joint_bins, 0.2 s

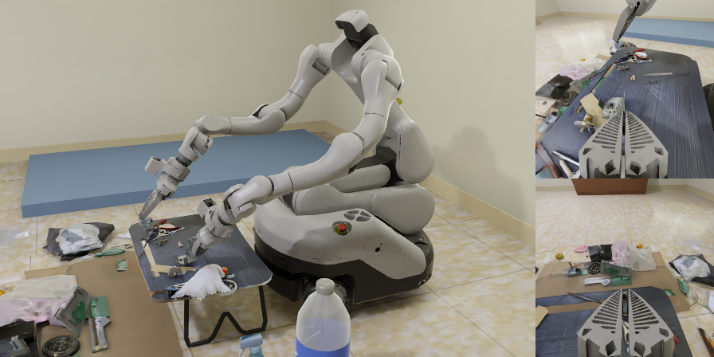R joints -16 1 -13 -66 33 -57 -36, 735 -149 92, 62 -8 -78, -12 -99 1, 10. L joints 14 33 42 -59 -6 12 -58, 606 116 45, 24 -62 -75, -94 -34 -2, 2. Base. Camera 958 1651 872, -34 -88 -34, -93 36 0

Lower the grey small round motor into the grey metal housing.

111 122 123 95 132 109 130 0 129 133 129 119 128 126 120 0 128 128 128
